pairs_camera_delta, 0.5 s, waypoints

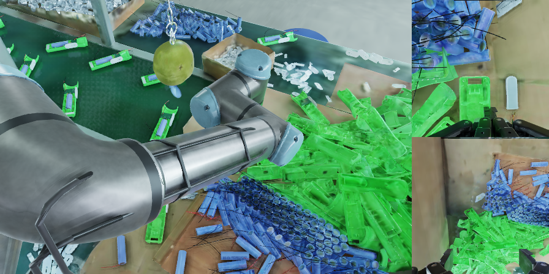R 342 178 314, 23 23 94, -90 -31 30, 87. L 90 40 895, -3 62 78, -78 -50 37, 2. Camera 773, 0 -64 -77

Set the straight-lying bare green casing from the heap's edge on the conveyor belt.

L: position x=+1 y=-28 z=-32 rotation rx=+1.2 ry=-0.9 rz=+0.8 grip=-2
